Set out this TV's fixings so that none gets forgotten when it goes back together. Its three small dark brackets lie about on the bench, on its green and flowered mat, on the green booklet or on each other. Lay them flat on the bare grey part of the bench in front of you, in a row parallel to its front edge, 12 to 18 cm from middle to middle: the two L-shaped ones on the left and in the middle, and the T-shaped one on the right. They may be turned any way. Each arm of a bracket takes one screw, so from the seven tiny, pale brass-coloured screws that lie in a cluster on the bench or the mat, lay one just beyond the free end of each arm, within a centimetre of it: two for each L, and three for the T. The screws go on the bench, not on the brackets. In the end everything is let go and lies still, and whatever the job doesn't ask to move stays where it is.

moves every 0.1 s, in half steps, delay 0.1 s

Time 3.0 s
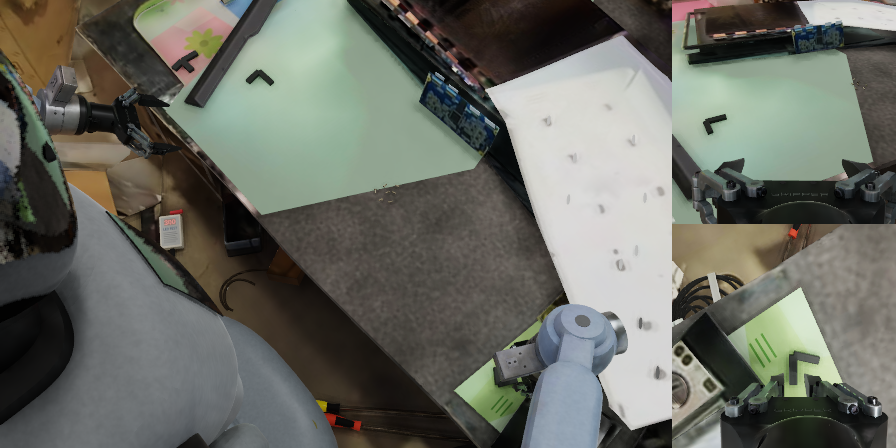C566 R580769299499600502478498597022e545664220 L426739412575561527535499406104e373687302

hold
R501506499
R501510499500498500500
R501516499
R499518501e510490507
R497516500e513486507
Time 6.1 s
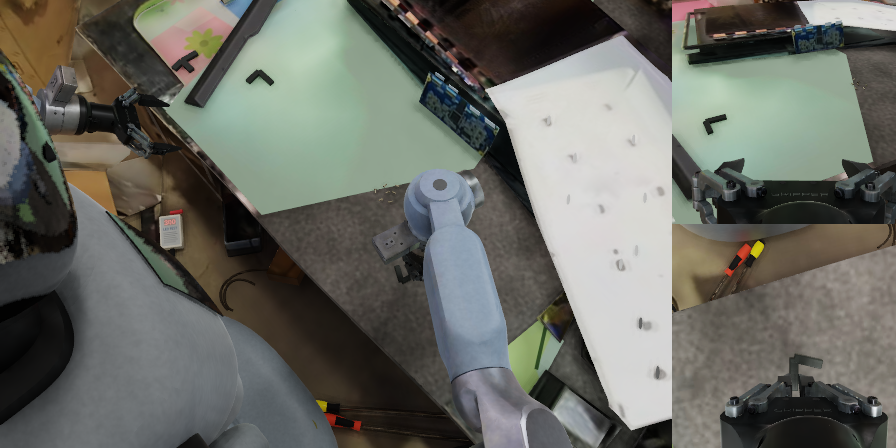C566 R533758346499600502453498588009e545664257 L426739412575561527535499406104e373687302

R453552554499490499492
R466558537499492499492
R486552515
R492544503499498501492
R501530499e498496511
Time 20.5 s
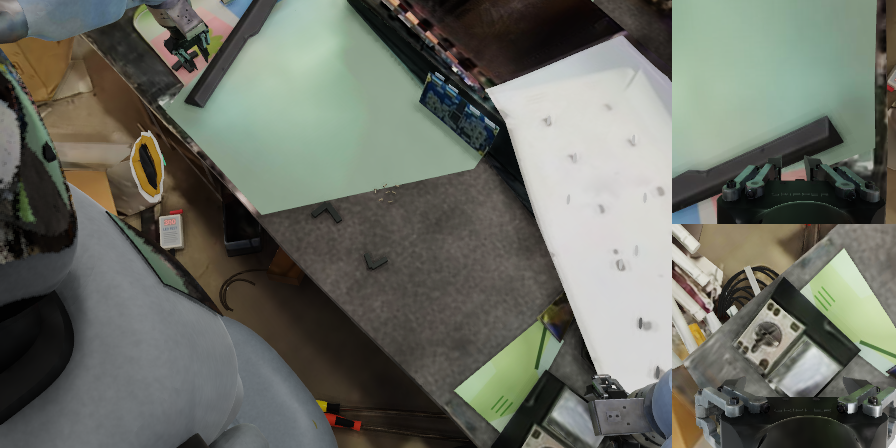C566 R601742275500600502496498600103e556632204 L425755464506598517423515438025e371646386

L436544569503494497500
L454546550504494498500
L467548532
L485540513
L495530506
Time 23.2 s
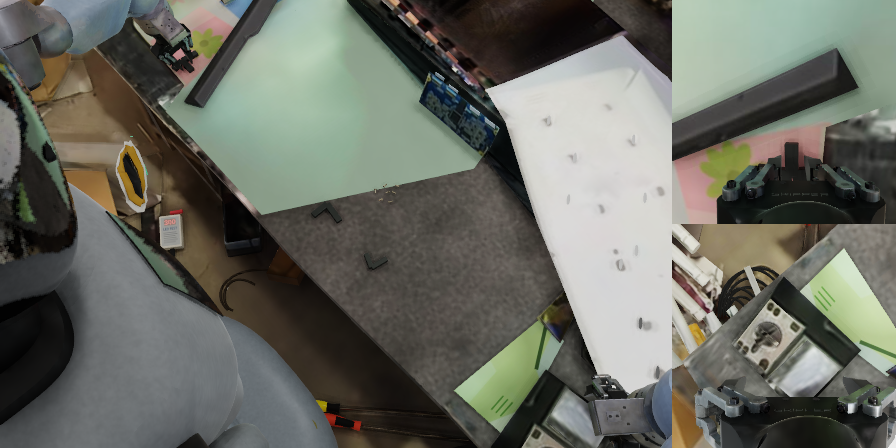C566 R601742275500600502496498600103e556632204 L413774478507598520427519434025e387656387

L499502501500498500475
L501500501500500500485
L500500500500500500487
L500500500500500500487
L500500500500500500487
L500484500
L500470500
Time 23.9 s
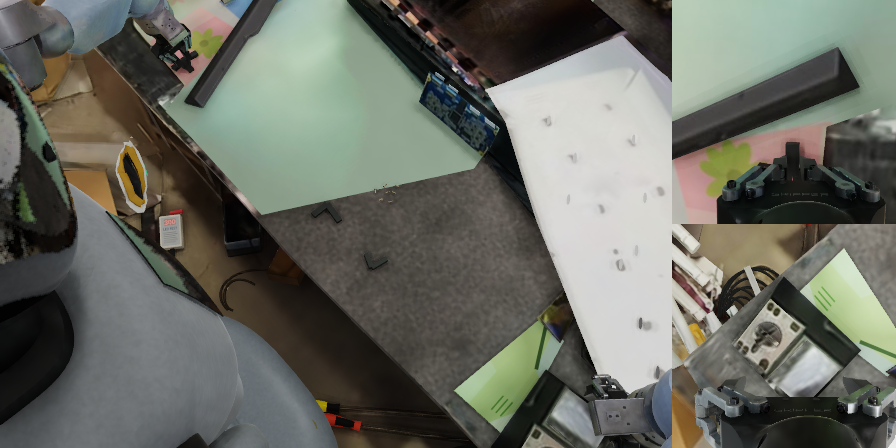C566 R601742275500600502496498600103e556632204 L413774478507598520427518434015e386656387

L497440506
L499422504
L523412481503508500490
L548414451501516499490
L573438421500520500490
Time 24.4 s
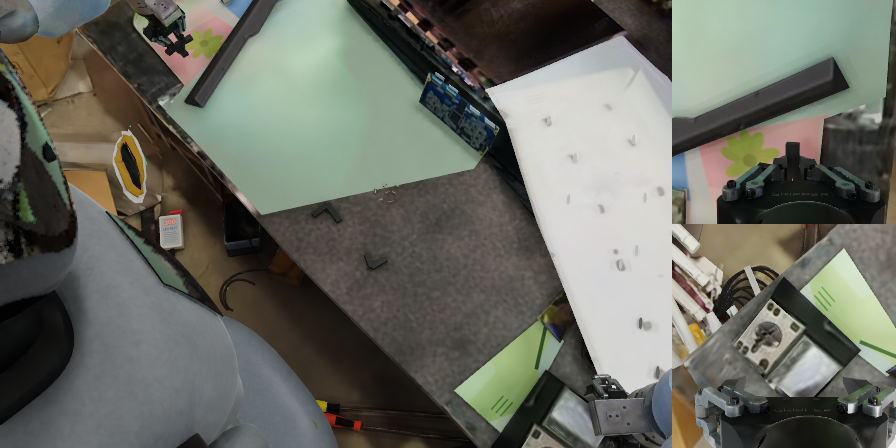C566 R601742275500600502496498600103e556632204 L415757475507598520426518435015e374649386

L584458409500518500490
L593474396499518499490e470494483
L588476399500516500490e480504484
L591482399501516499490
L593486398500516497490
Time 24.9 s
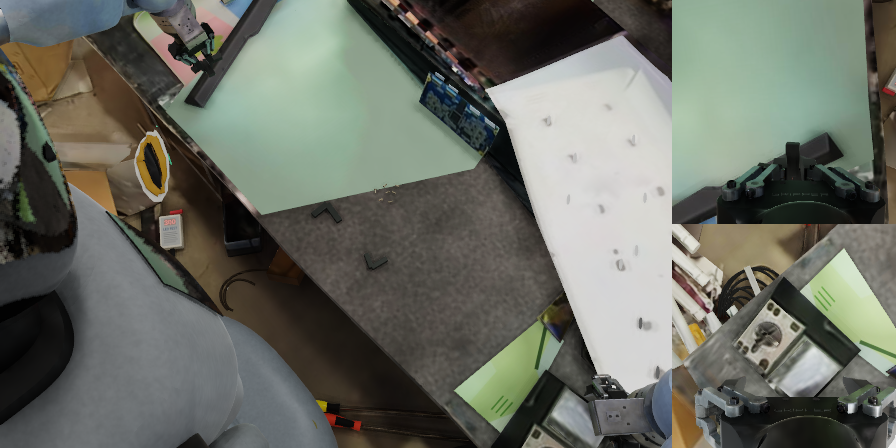C566 R601742275500600502496498600103e556632204 L435748453509598520418518445015e365644383

L591490396499514499490
L591494396499514499490
L593494396499514499490
L592494400500514500490e531548490
L593496398500514497490e539552490
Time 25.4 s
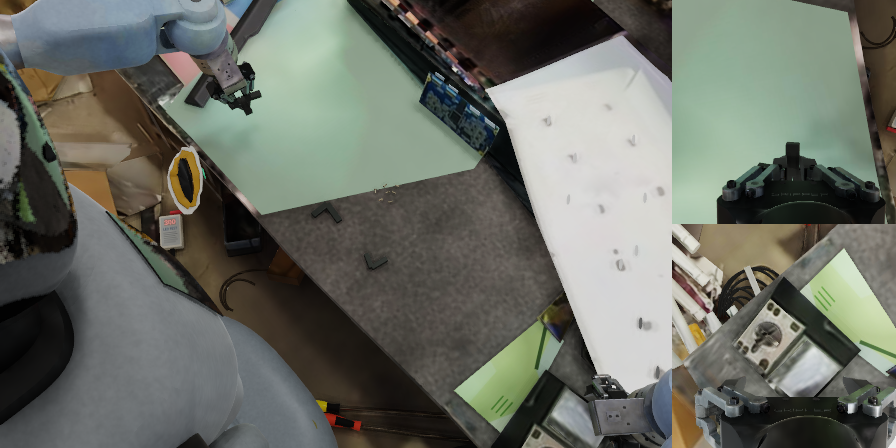C566 R601742275500600502496498600103e556632204 L456746427510598518413518455015e368650382

L595498397498514496490
L591498399499514499490
L592500400500512500490
L592502400501512499490
L591504399500512497490
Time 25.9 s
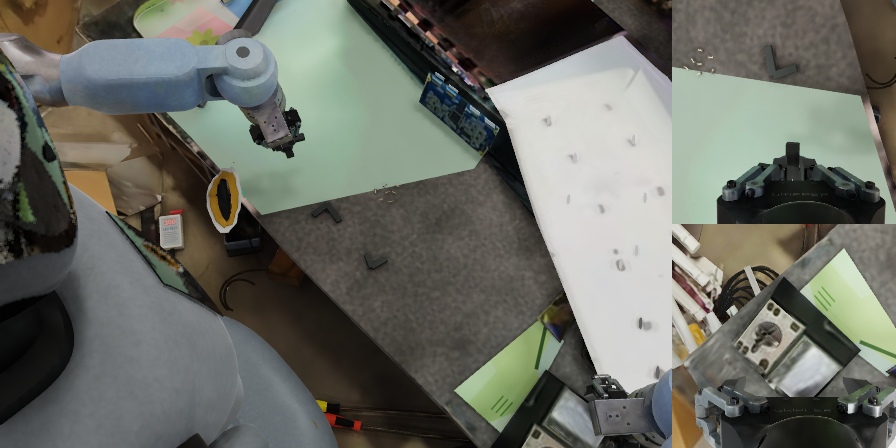C566 R601742275500600502496498600103e556632204 L479747402512598517408518464015e381663379

L588506399499514499490e574532500
L589508400499514499490e582526499
L590510406500512500490
L585514404500512500490
L585518404500512500490
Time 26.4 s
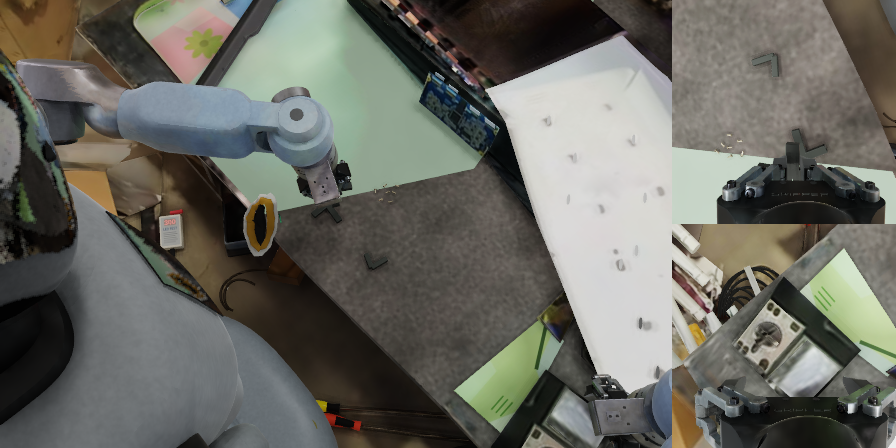C566 R601742275500600502496498600103e556632204 L501749376515598515405519474015e401673376

L582520405500512500490
L585524404500512500490
L583526407500512500490e595516465
L580532408501512501490e595512462
L580538413501514501490
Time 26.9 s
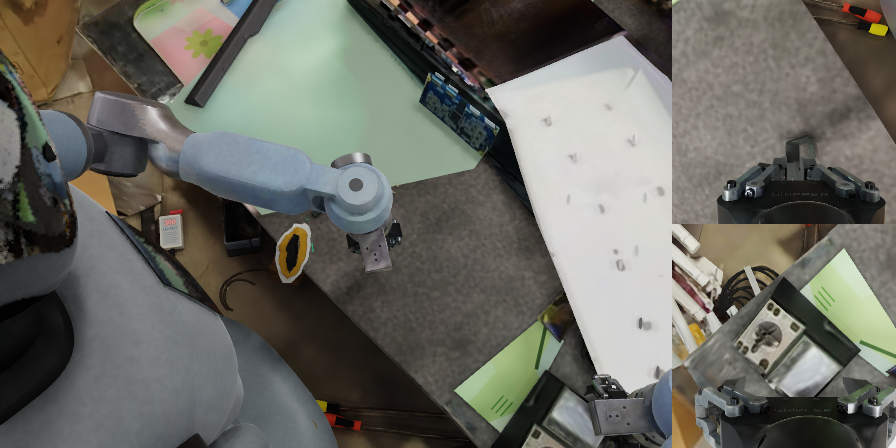C566 R601742275500600502496498600103e556632204 L523754351517598513403519484015e424680367

L573546418501514501490
L565550429501512501490
L546556447500510503490
L533558465501508501490
L514552488501506501490e526494489
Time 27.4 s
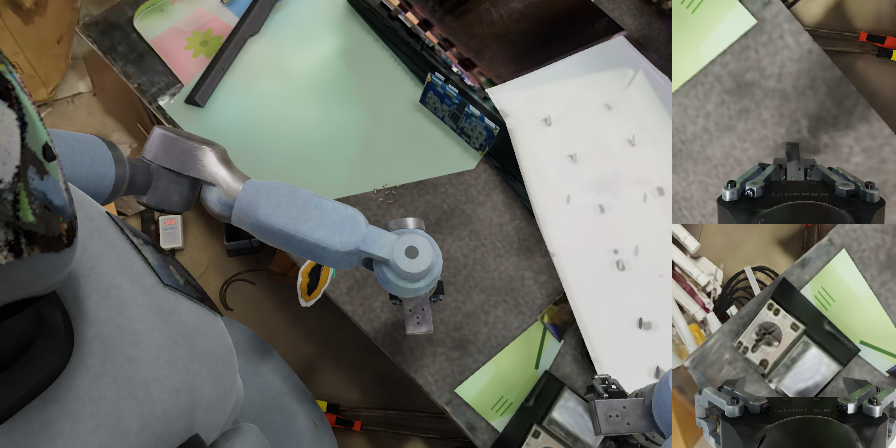C566 R601742275500600502496498600103e556632204 L540765332519598511402519496015e442682355

L501544496e517492502
L500528511
L500520506
L500512500
L499508499
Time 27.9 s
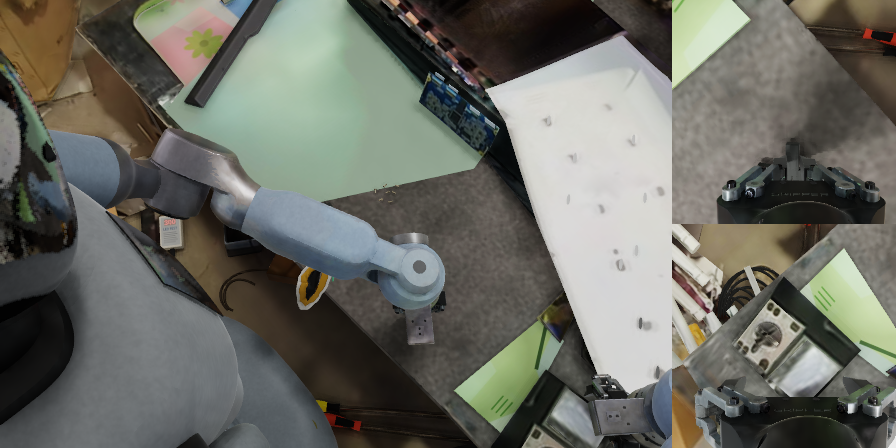C566 R601742275500600502496498600103e556632204 L541773331519598511402519498015e445682353

L499504499
L499502499e506494508
Le506494508
L500500508
L502500507
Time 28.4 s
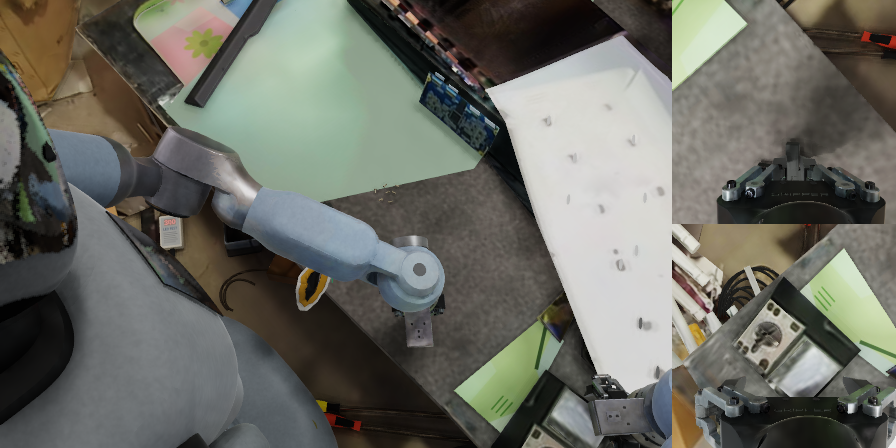C566 R601742275500600502496498600103e556632204 L541774330518598511402519498015e445681354

L500502506
L502502504
L499502504
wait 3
L500500503500500500514
L501500501500500500510
L501500501500500500507
hold
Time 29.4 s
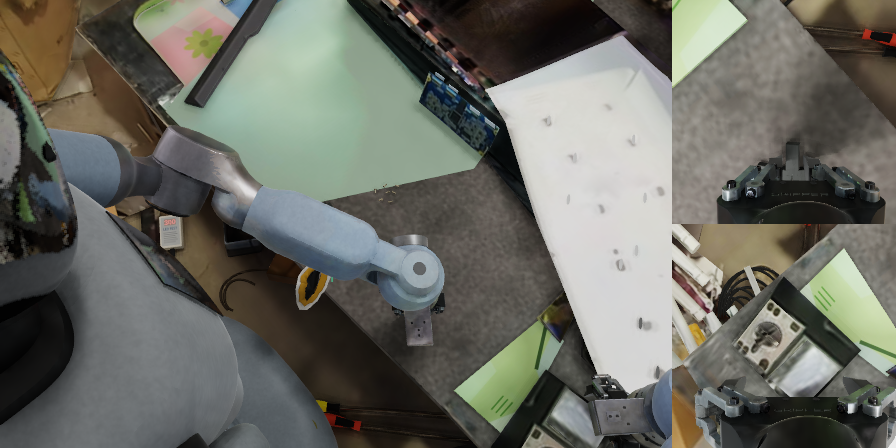C566 R601742275500600502496498600103e556632204 L541774330518598511402519498023e445681354

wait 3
L500486500
L500474500
L497460521499502501500
L489456542497502506500
L482462581497502506500
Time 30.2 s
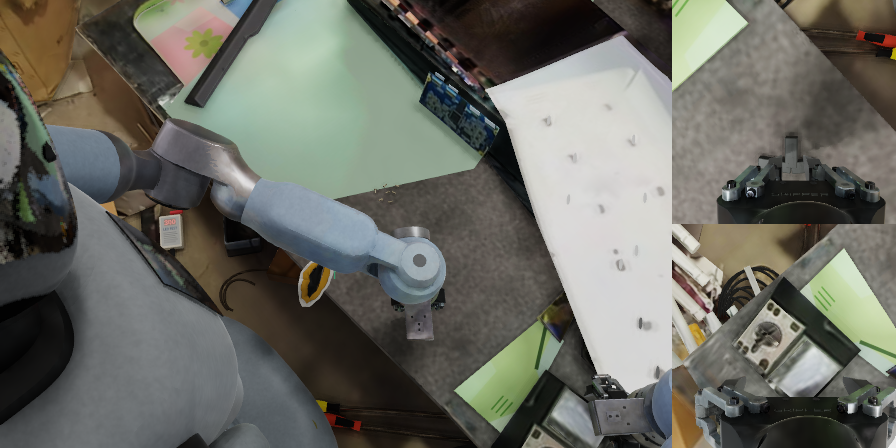C566 R601742275500600502496498600103e556632204 L540769332516598510401517499024e444679358

L476468600496502504500e477462572
L465480620496500507494e471458576
L468486626499504507494
L467494622499502507493
L464500625499500507495
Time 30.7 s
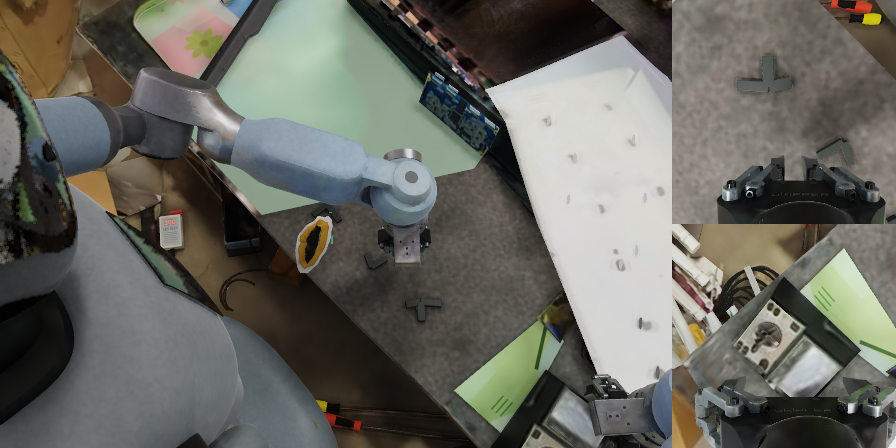C566 R601742275500600502496498600103e556632204 L532764358510599506401510502019e439671373

L467504622496500507500
L467508622496500507500e489466536
L468514612497500506500e497470530
L469518602499500507500
L473526573499500507500
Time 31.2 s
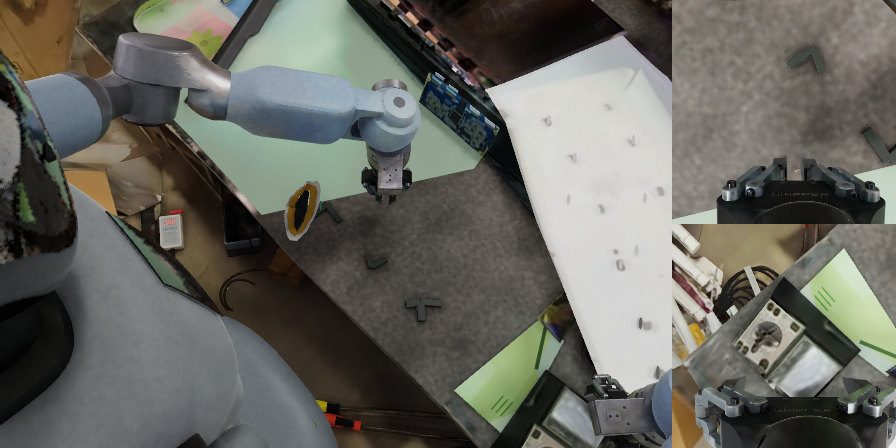C566 R601742275500600502496498600103e556632204 L524766386505600502400505503015e435664381

L481528559499500507500
L490526529
L495522514
L497512503
L497506500
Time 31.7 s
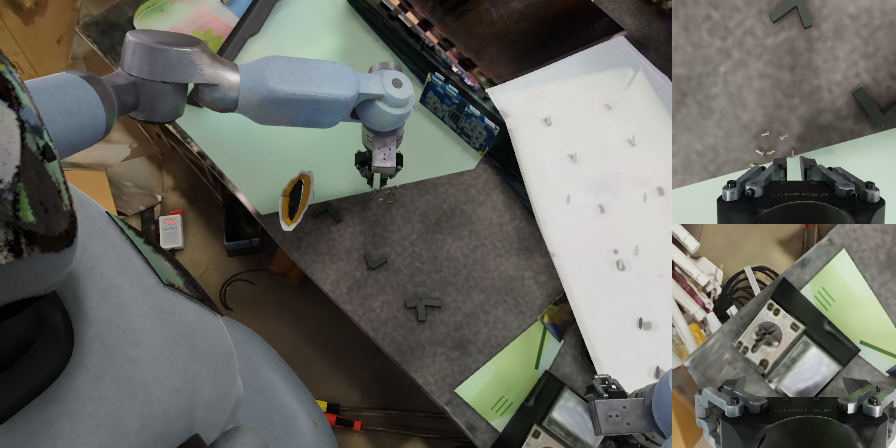C566 R601742275500600502496498600103e556632204 L521771397501600501400501504015e438663381

L498504496
L498502496
L500502497
L500502497
L498502496
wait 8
L500508500
L501516499
L500518497
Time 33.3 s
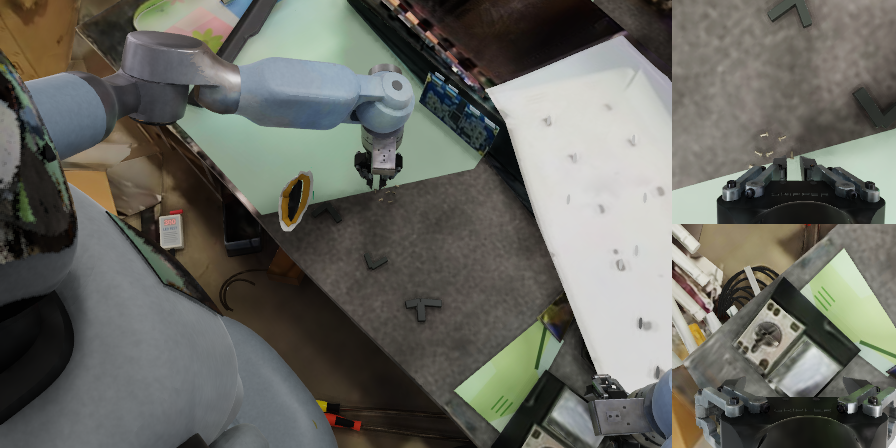C566 R601742275500600502496498600103e556632204 L521773397501600501400501504015e438663381

L499514499
L500508500
L501506499
L501504499499500501495
L500504500500500500495
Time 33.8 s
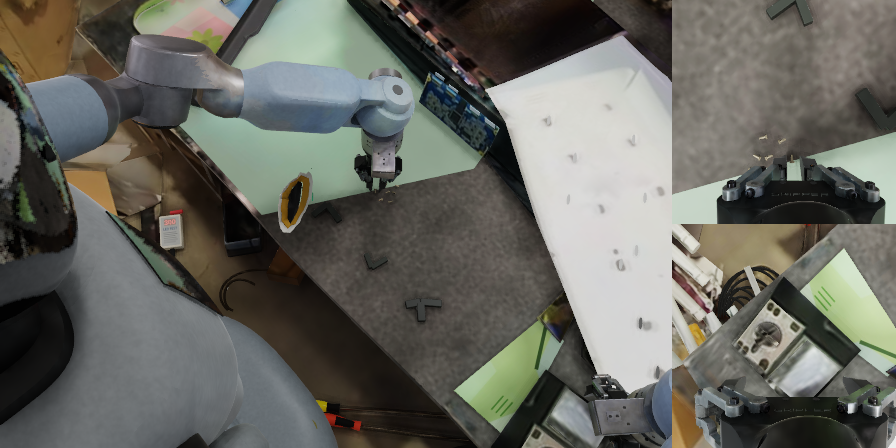C566 R601742275500600502496498600103e556632204 L521775396500600501400500504015e439664380

L500504500500500500495
L499504499500500500495
L499504499500500500495
L501504499499500499495
hold
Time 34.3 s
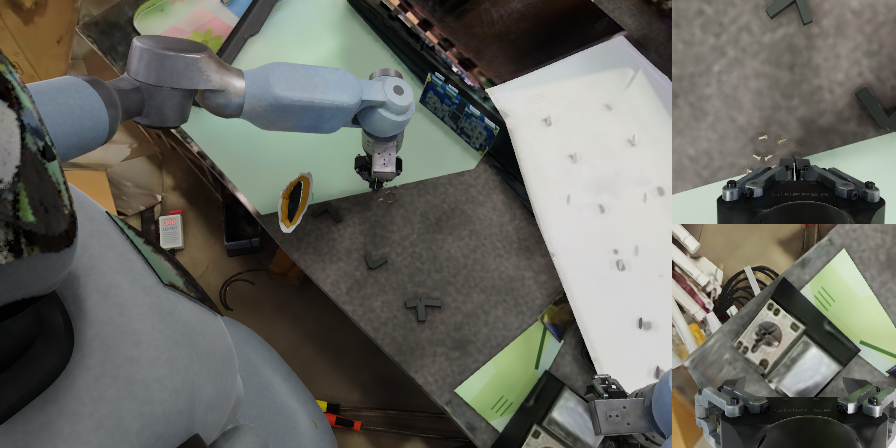C566 R601742275500600502496498600103e556632204 L521775396500600501400500504003e440664379

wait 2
L501502499500500500508
L501488499
L501476499
L508458480498498496500
L517446461497496494500
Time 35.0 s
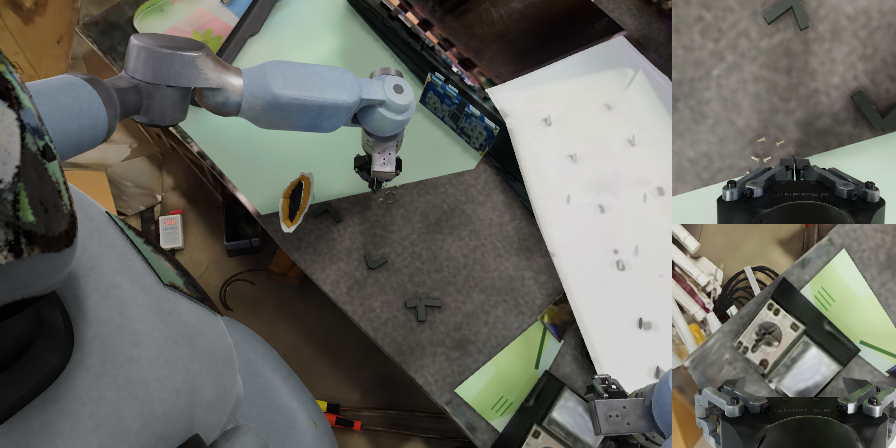C566 R601742275500600502496498600103e556632204 L520772395500600501400500504003e439664380

L529456421497498494500
L537468392495500493500
L537480374495500493500
L539486372495500493500e519512482
L539492370495500493500e526510478
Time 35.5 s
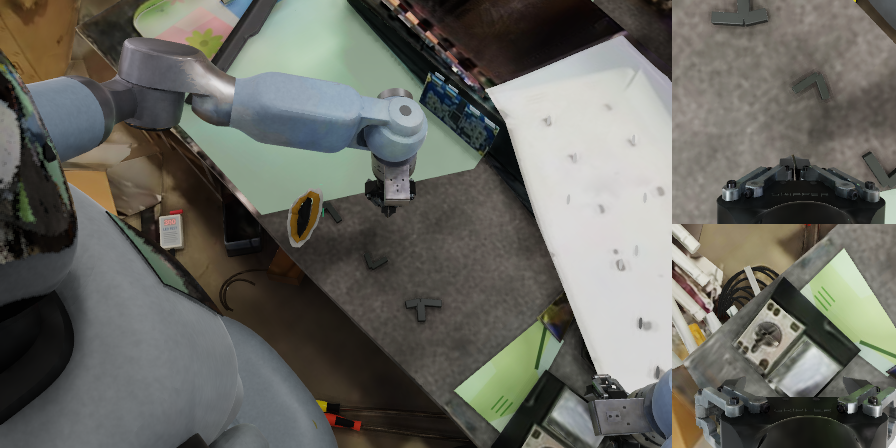C566 R601742275500600502496498600103e556632204 L527764373504600498400504500003e437666379

L537496374
L539502372497500494500
L536506370494500495500
L529514383496498496500
L528516393497498494500
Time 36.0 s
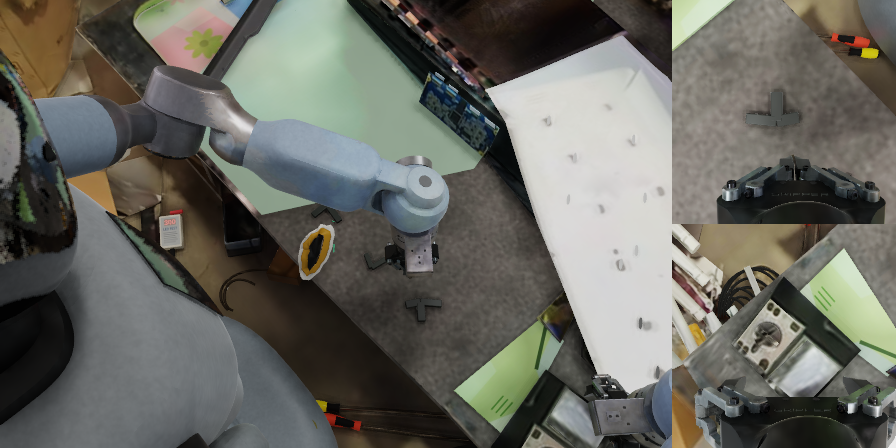C566 R601742275500600502496498600103e556632204 L536764342509600496400509498003e445670370

L522522414e530508468
L517526431497500497500e529504472
L513524463
L506526479499498499500
L501528493
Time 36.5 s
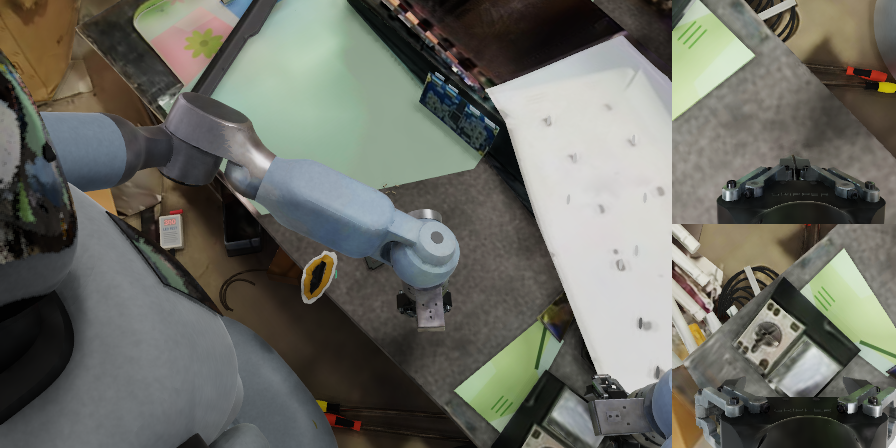C566 R601742275500600502496498600103e556632204 L541769324512599494401512497003e451673362

L499526501
L500518506
L502514504
L501508501
L501504501
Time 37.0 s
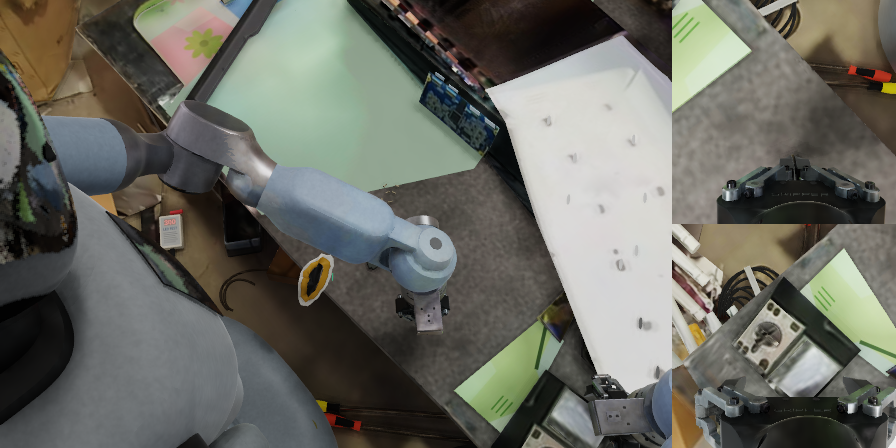C566 R601742275500600502496498600103e556632204 L541774324512599494401512496003e451674360

hold
hold
hold
hold
L501500499500500500514
L500500500500500500507
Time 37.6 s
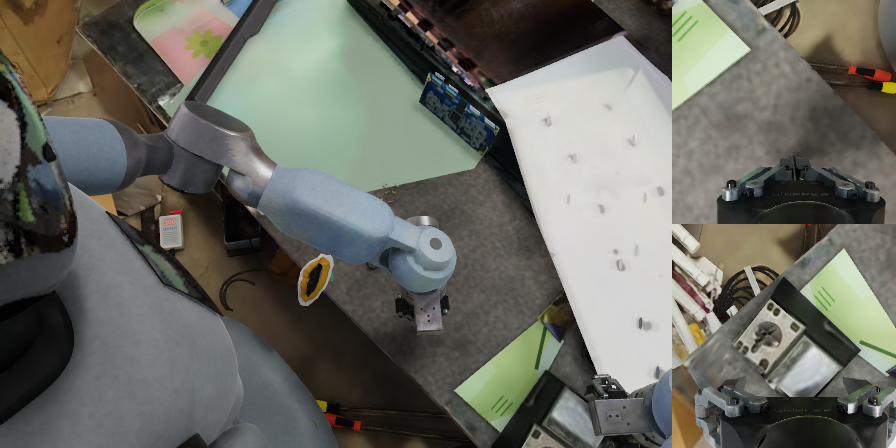C566 R601742275500600502496498600103e556632204 L541775324512599494401512497005e451675360

hold
hold
hold
hold
L500486500
L500470500
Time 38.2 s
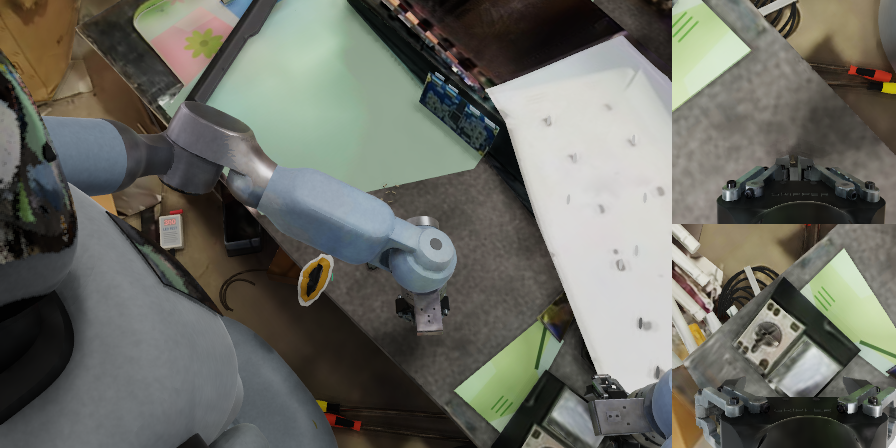C566 R601742275500600502496498600103e556632204 L541774324512599493401512497010e451674360

L498456528504508498500
L494450554507518501500
L487460594510522501500
L484468615511524500500
L473482633511522502500
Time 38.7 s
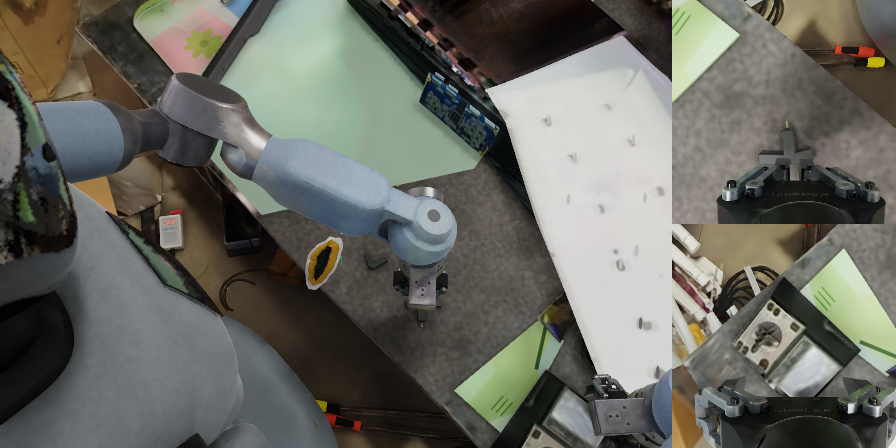C566 R601742275500600502496498600103e556632204 L538765336511599496401511511010e449669369

L476486633511522502500e478454559
L476494633511522502500e479456552
L476498638511522502500
L473506638511520502500
L473508638511520502500
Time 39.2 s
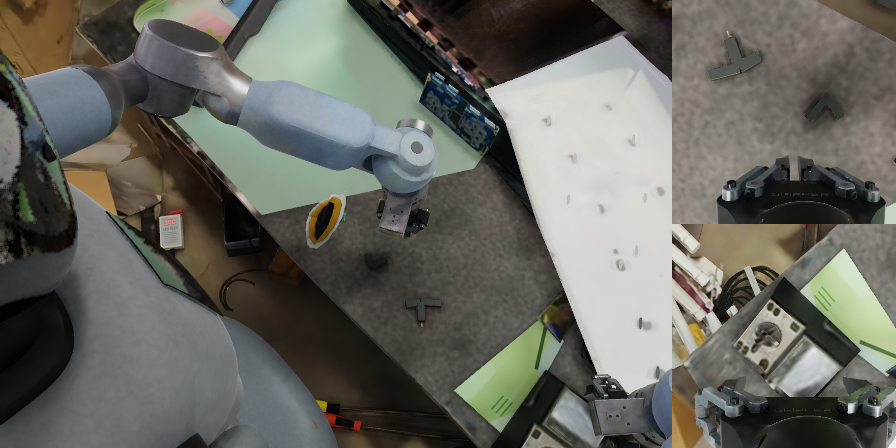C566 R601742275500600502496498600103e556632204 L532763369509600503406508533010e442659382

L474514623510520504500
L476518614510518504500
L481524589509516502500
L482526573509514502500e497504500
L489524542506510503500e501508493
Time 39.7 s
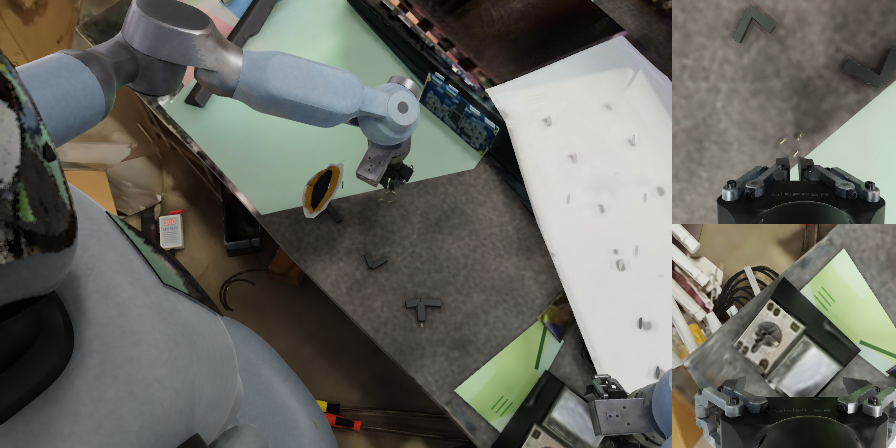C566 R601742275500600502496498600103e556632204 L527768396508599510414502550010e440654387

L495524517503504500500
L501514501
L497508500
hold
hold
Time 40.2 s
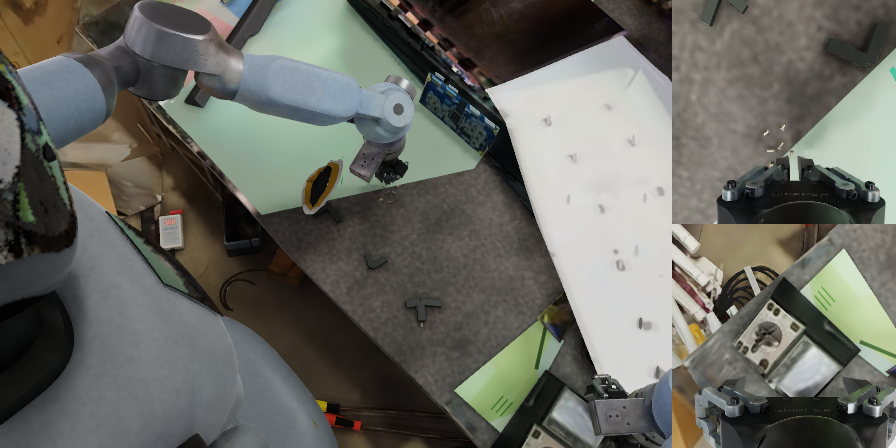C566 R601742275500600502496498600103e556632204 L526772400509599512415501553010e440655386

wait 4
L499508499
L500514500
L499516499
L499514501
L499510501
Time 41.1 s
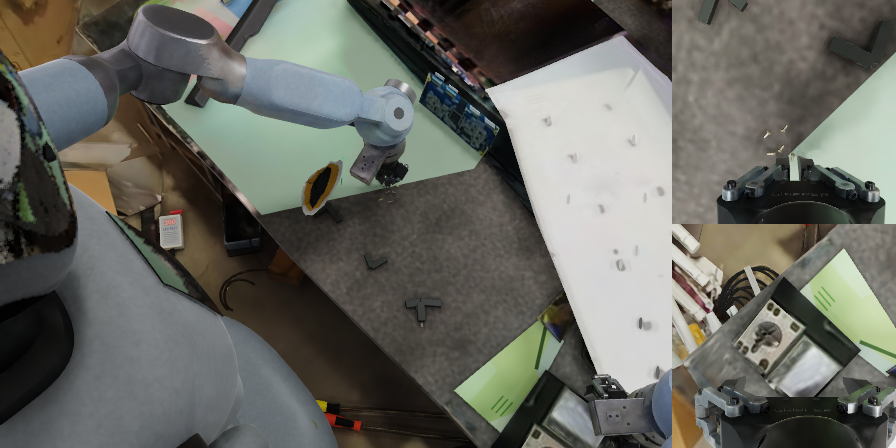C566 R601742275500600502496498600103e556632204 L526774400509599512415501553010e441656385

L499506501
L500502500500500500495
L497502500500500500495
L497502500500500503495
hold
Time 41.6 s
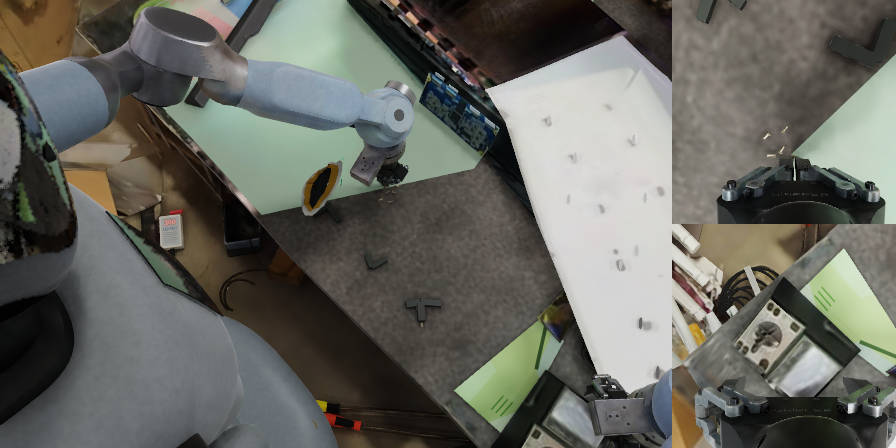C566 R601742275500600502496498600103e556632204 L526775400508599512416501554004e441657384

hold
hold
L497486500500500500508
L497472500
L505456480500512500500
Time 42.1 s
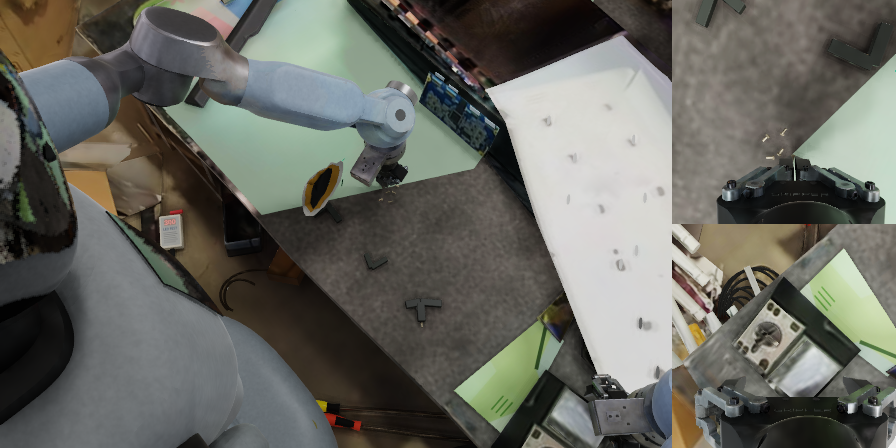C566 R601742275500600502496498600103e556632204 L525774399507599512416500554004e441656385

L512446454499524499500
L518454410497534500500
L514468385499538501500
L516480365497540500500
L516486362497538500500
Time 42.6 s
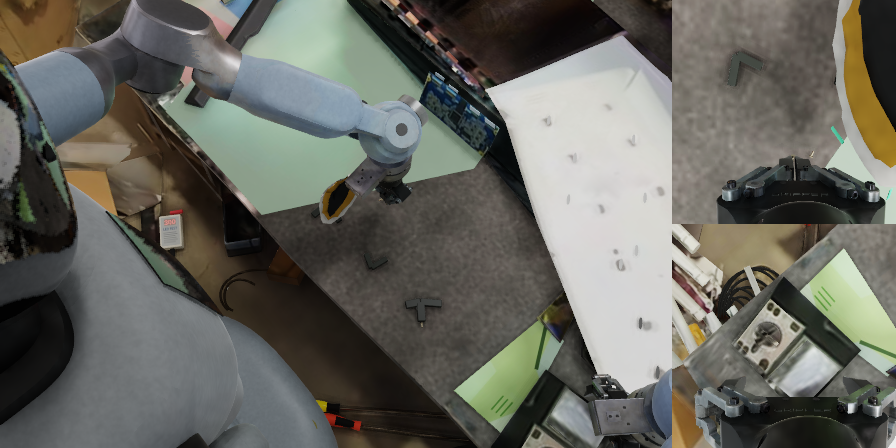C566 R601742275500600502496498600103e556632204 L527765381508599509431499572004e440653387

L514494364497538503500
L511502361497538503500e546504474
L510510371499536501500
L511512385499534501500
L509516405497530503500
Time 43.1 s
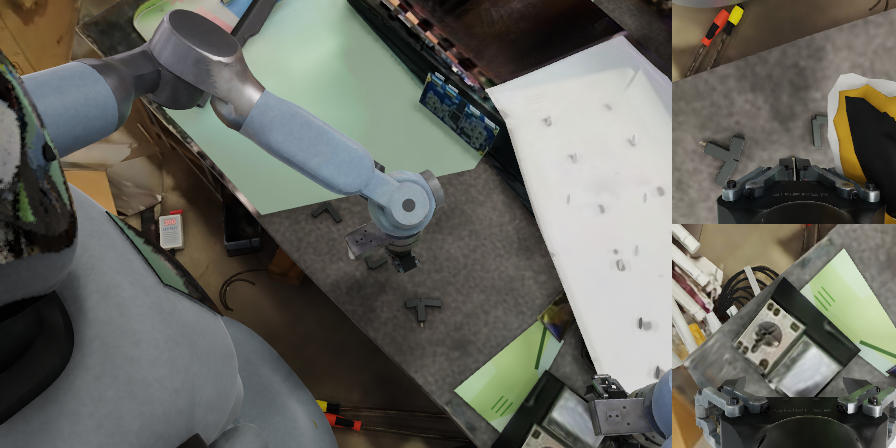C566 R601742275500600502496498600103e556632204 L530765348508600504458499591004e449655381

L505522421497526503500
L502526456499518501500
L502526474500514500500e529486489
L501524493500508500500e527482495
L506520505
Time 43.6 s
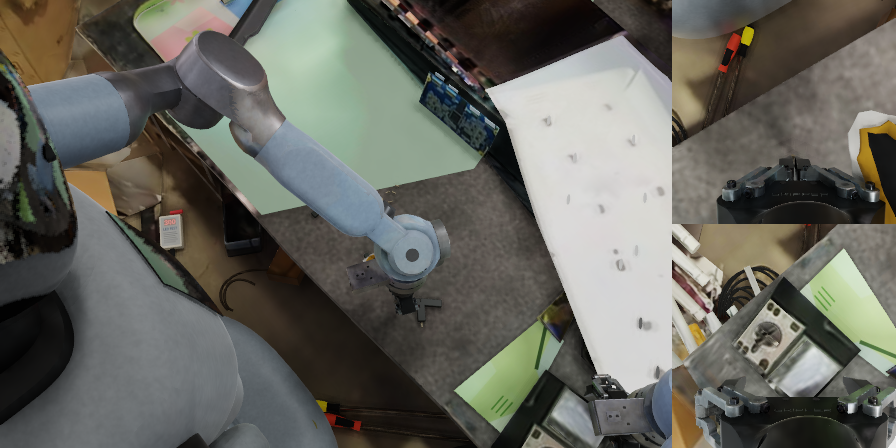C566 R601742275500600502496498600103e556632204 L531771333507600500476501597004e457657375

L507516510
L504512504
L504506498
L503504500e514484499
Le516484501
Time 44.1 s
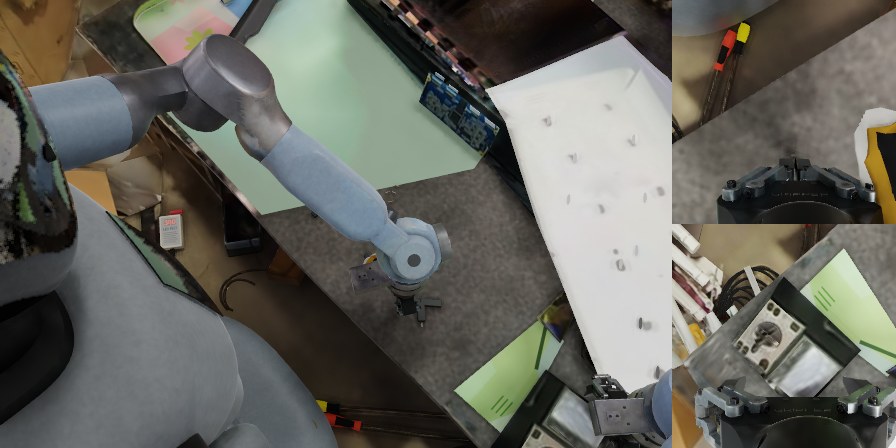C566 R601742275500600502496498600103e556632204 L532775333507600501477501597004e459656373

L503498506
L503498503
L503498503
L503498503
L503498503
L503498503
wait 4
L500498500500500500514
L500498500500500500507
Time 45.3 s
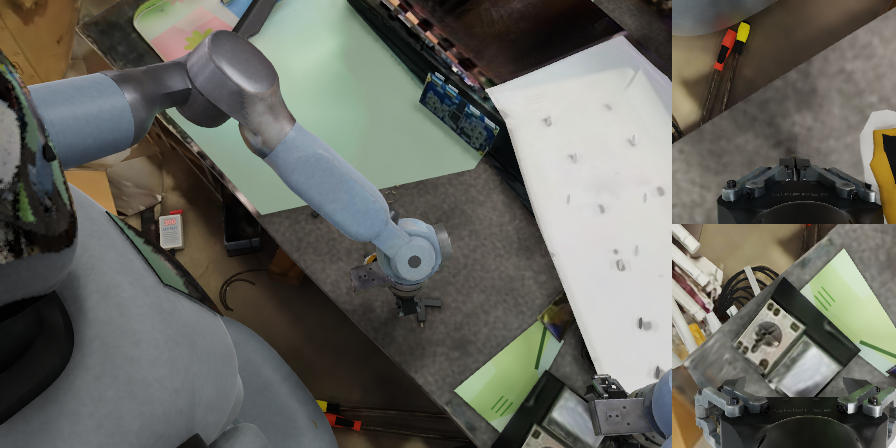C566 R601742275500600502496498600103e556632204 L532775334507600501477501597005e461654373

hold
hold
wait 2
L500488500
L500474500
L501460520501494499500
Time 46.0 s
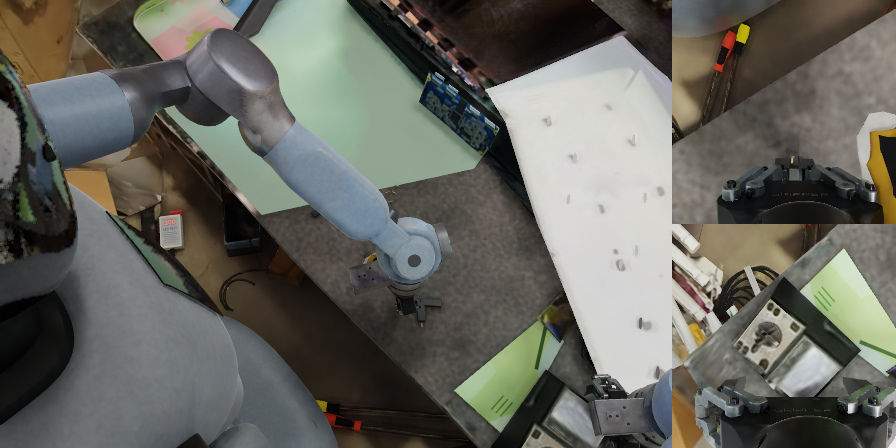C566 R601742275500600502496498600103e556632204 L532773334507600501477500597011e460653375

L502452540501488496500
L500462576504482493500
L499472602502480491500
L492486618503480494500
L497492625504480493500e459472538
